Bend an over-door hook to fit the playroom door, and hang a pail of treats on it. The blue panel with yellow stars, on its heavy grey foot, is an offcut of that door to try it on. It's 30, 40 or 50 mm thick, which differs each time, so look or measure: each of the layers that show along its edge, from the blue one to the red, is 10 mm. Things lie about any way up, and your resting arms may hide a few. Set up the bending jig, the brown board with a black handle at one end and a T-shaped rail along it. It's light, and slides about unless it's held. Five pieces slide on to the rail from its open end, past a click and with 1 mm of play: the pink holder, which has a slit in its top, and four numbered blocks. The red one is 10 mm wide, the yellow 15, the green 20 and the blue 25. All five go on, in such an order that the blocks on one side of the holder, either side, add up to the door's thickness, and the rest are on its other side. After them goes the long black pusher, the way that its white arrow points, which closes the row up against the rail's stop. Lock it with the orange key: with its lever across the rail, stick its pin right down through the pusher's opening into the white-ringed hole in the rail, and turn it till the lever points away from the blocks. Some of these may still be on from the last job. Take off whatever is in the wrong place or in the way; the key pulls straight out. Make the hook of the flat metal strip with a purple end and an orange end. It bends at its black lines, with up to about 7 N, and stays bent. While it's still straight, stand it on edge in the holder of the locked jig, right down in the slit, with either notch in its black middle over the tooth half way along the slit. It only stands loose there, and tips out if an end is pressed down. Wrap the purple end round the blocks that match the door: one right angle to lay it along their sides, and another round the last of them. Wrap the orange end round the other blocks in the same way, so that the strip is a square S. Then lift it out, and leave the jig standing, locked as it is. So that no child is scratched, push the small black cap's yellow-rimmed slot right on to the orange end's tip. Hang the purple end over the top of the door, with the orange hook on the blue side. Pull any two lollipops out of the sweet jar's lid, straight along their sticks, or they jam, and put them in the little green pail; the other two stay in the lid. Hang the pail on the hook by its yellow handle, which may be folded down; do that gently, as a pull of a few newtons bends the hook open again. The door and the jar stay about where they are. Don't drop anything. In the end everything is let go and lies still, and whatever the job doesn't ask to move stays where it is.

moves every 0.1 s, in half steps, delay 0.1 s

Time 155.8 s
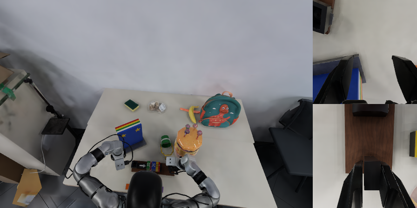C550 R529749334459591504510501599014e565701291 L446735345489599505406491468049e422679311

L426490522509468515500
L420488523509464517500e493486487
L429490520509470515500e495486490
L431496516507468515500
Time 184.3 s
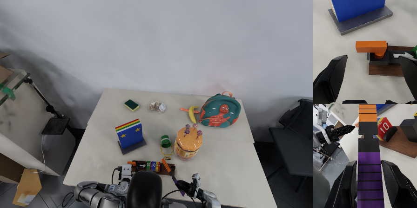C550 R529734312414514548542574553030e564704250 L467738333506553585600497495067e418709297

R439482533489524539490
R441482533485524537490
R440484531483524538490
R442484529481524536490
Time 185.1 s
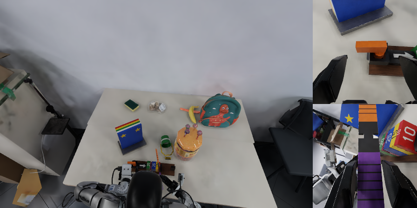C550 R508732320427498569521595525030e553718247 L467738333506553585600497495067e418709297

R446488529472524530490
R465490519482516520490
R469492517484514519490
R469494517485516517490
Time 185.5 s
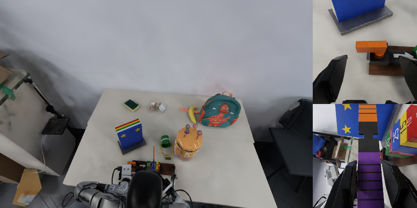C550 R500732324436500577509599508030e544724246 L467738333506553585600497495067e418709297

R467492519484518521490
R477494512491512513490
R488502505497506506490
R496508502
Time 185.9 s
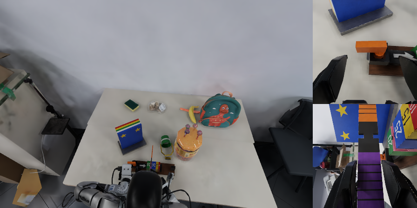C550 R496732326442500581501600500030e538726246 L467738333506553585600497495067e418709297

R498514502
R498512504e484504499
R498510504500504504490e484504499
R498510504
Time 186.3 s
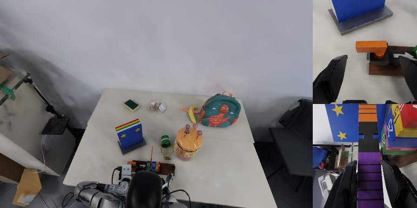C550 R495735326442501581501600500030e538727246 L467738333506553585600497495067e418709297

R500512502
R500504504
R500496504
R500492504
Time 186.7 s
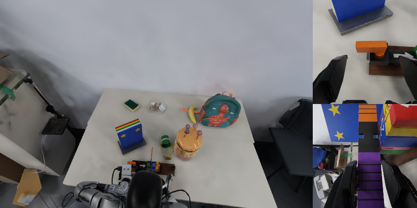C550 R495737326442501581501600499030e537727246 L467738333506553585600497495067e418709297

R498492504
R498492504
R500494504
R500494502
R498494502
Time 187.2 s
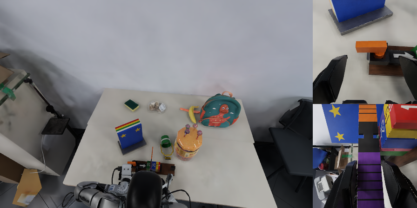C550 R495737326443501582500600499030e536727246 L467738333506553585600497495067e418709297

R498496500
hold
hold
hold
